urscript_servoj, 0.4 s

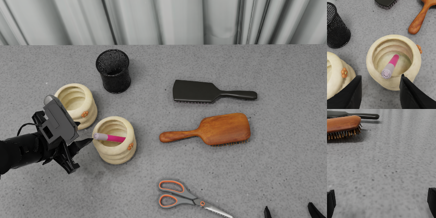R joints 8 -1 0 -6 24 4, 172 -296 41, 94 10 -33, 10 -99 0, 100. L joints -2 69 -64 -36 55 66, 312 186 172, 54 -48 -69, -78 -59 -20, 38. Camera -1 -4 861, 48 1 -88, 0 -100 -1
servoj([0.1387, -0.0164, 0.0066, -0.0990, 0.4275, 0.0761]) # right
rq_move(0) # right
servoj([-0.0424, 1.2088, -1.1213, -0.6319, 0.9598, 1.1549]) # left
rq_move(157) # left

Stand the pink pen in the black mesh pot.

servoj([-0.0337, 1.2184, -1.1064, -0.6948, 0.9621, 1.1600]) # left
rq_move(160) # left
